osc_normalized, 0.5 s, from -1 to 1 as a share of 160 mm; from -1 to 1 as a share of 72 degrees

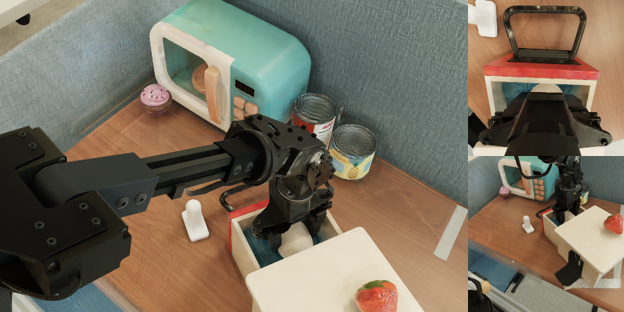R 334 -39 71, 1 -1 -100, 92 -39 1, 39. Camera 60 -192 600, 47 41 -78, 66 -75 0

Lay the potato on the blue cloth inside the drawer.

[0.002, 0.002, 0.002, 0.000, 0.000, 0.000, 1.00]
